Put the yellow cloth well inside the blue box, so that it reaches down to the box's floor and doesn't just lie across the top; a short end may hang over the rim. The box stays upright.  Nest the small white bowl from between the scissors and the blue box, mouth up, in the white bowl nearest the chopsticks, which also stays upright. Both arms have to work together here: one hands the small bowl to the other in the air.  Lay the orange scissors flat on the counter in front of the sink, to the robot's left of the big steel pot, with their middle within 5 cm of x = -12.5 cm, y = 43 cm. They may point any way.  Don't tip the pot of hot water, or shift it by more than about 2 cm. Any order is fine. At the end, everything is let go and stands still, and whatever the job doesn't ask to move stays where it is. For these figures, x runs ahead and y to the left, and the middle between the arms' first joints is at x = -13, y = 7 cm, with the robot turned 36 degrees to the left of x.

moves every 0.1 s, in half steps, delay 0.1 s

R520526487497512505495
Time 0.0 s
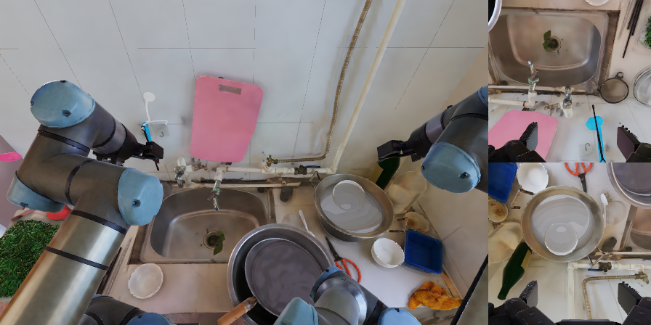C546 R602620371499588547400500498088 L430620369500587549400501499088

R538554472491524509495
R563588451486538516487
R572602444485544521492
R581612438483550523483
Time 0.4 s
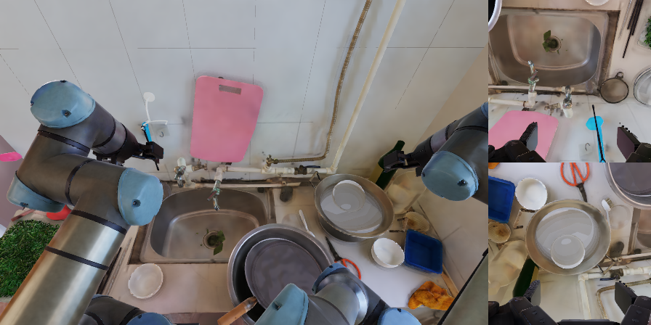C546 R612633363500591541402492518075 L430620369500587549400501499088

R582612440483550523491
R581614438483550521483
R582614440483550521492
R580612441483550521483
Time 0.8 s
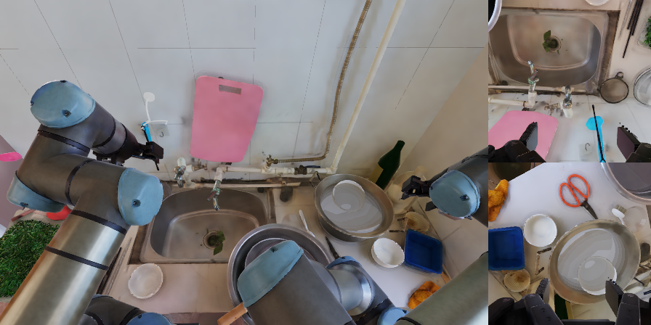C546 R627654352499595531415483549057 L430620369500587549400501499088

R578608443483550523491
R565594451482554525481
R553580461480558525490
R546588470485544521487
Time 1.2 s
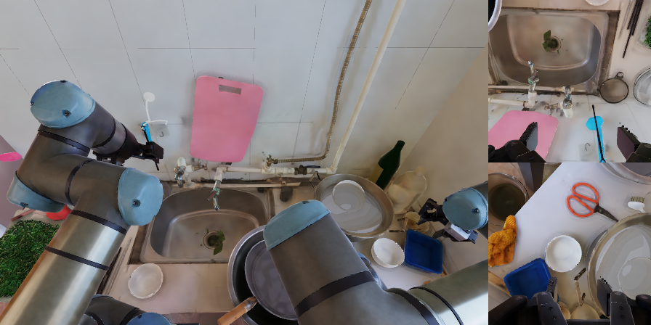C546 R638670344494597523436479574043 L430620369500587549400501499088

R548606472490530514500
R544630481495512507500
R539640490496506503500
R523636504
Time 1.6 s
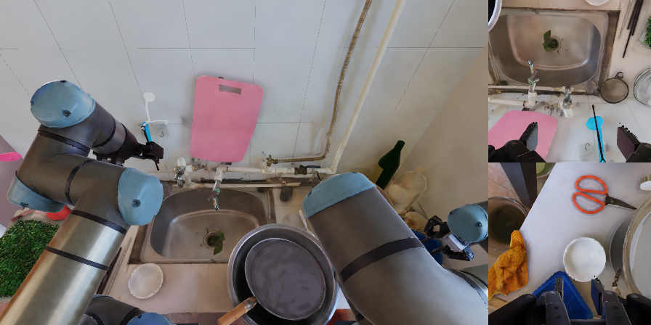C546 R647694340489598518452479585034 L430620369500587549400501499088

R514626514
R503590516
R500566514
R499528506
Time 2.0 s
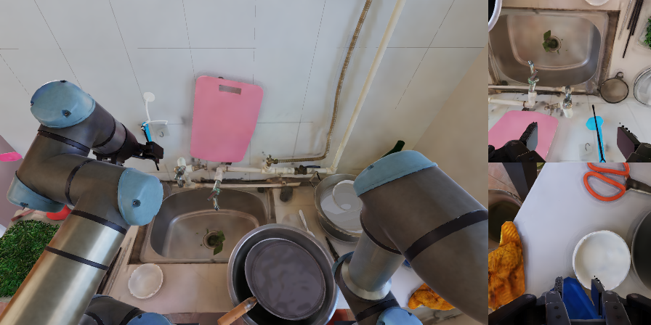C546 R649711342489598518452479585034 L430620369500587549400501499088

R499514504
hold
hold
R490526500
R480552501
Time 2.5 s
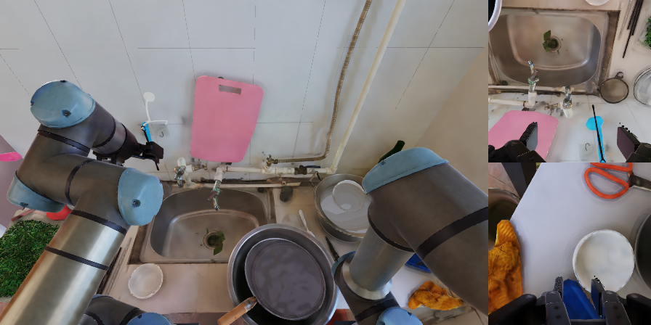C546 R649714342490598518452479585034 L430620369500587549400501499088

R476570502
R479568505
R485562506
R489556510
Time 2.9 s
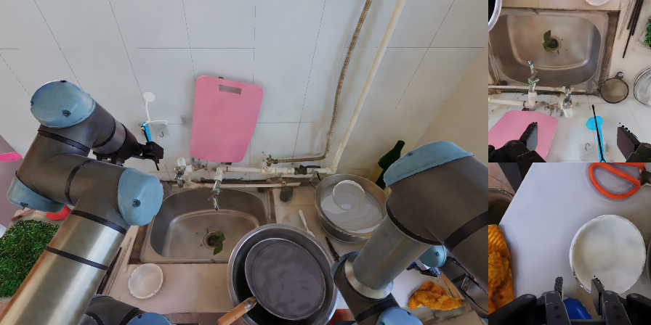C546 R645725343490598518452479585034 L430620369500587549400501499088

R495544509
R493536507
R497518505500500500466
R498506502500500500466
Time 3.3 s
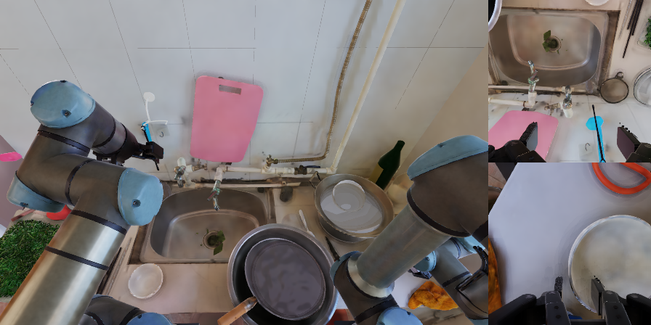C546 R644733344489598518452479585034 L430620369500587549400501499088

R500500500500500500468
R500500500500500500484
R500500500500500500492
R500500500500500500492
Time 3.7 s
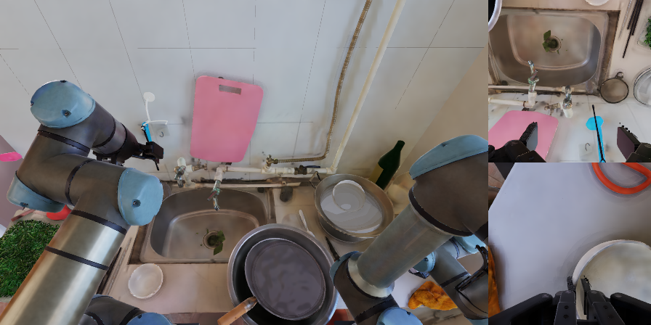C546 R644734344489598518452479585009 L430620369500587549400501499088

R500500500500500500492
hold
R499472484 L533514507496502499500
R497444466500500498492 L569526513489504498500
R495416454 L613544521483506497500
R493412455498500498492 L629550524481508497500
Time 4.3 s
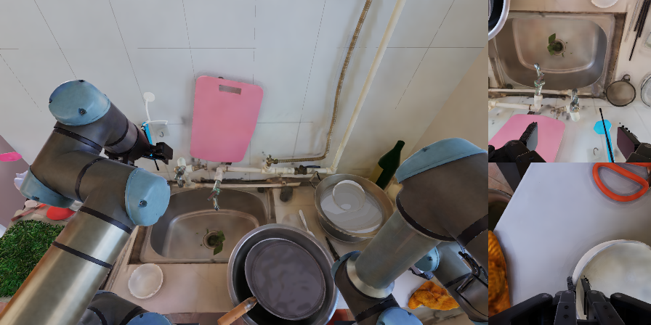C546 R643727340490598518452480585009 L438623371502589546400502500088

R485394456 L644554526479508495500
R479380457 L644554524477510496500
R454384481500490498492 L647552517477508496500
R436398504500482498492 L648552513479510495500
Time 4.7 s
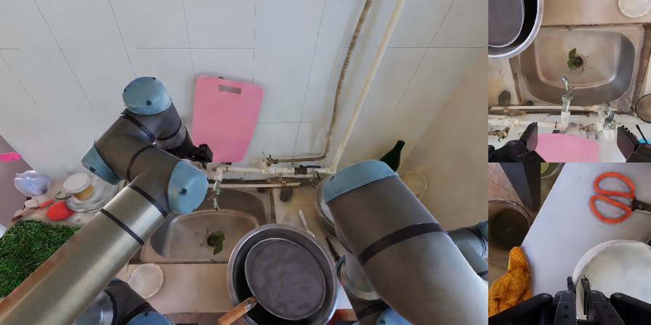C546 R639705332490598516451481585009 L467634375507595531400505506088

R418424529500460498492 L649550507479508495500
R417438538500446500492 L650548502477510494500
R403448552500436500492 L651546496479508495492
R394444559500438500492 L651544492483508495492
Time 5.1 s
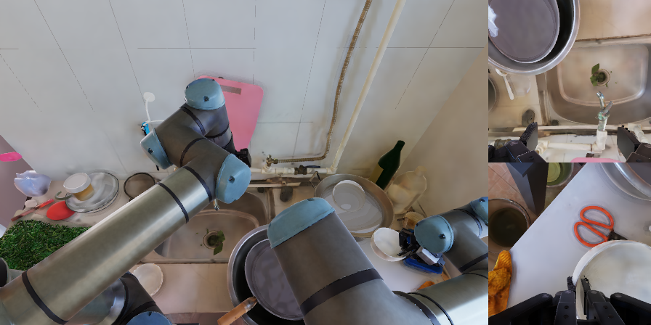C546 R623693339485598512428481566009 L495643376512598517401510511088

R385444565502440498492 L651542484487506496481
R385444565500440500492 L651540480489506496488
R396450559500446500492 L652540474489506496478
R409454553500452500492 L651538470487506496488
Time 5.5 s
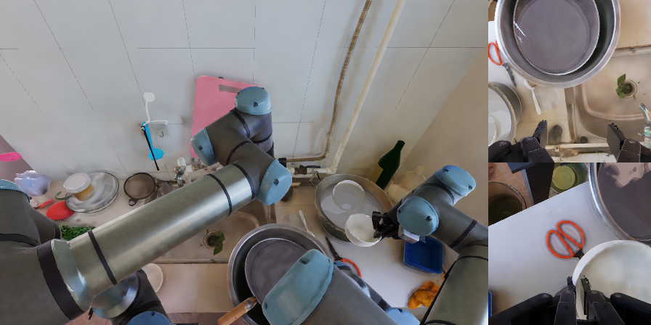C546 R605684349482598507410481538009 L519650373514599510402513513069

R437468536500466500492 L650536462487506496478
R455478525500476500492 L647534458487506496487
R480490511500488500492 L633530461489506496480
R491496506 L622526462491506495490
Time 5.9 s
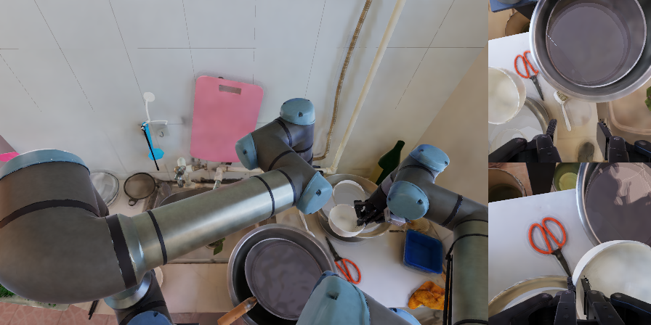C546 R593678356481598503403481518009 L549657365517599500403517516046

L587518472493504497488
L562514480
L529506493
L514502496
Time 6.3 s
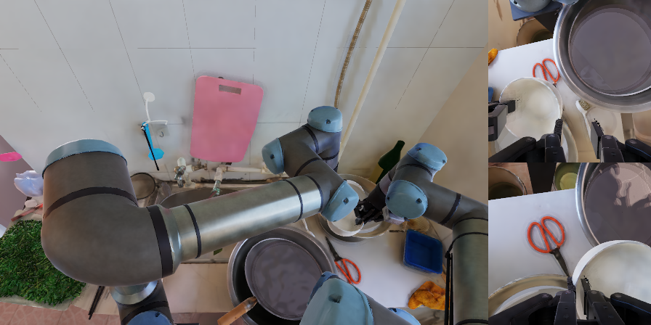C546 R593678356481598503403481517009 L561660362518598497403519518034

hold
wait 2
L516520497
L531540493
L537556492
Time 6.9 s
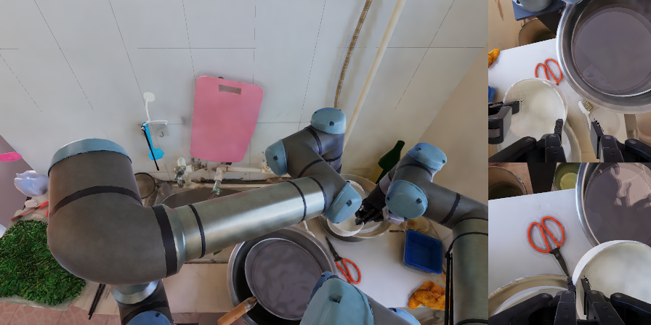C546 R593678356481598503403481517009 L564663361519598497403519518034

L533556493
L523554494
L517552495
L510544496
